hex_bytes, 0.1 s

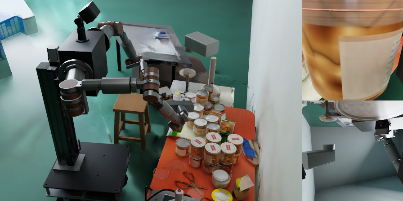R 152 1039 1510, -6 32 95, -100 -3 -5, 71. L 104 1134 1603, 45 18 -88, -89 0 -46, 71. Camera 1330, 0 56 83, 100 0 0

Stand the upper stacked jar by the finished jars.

90D8577B380171F7F500E800800800800800800302
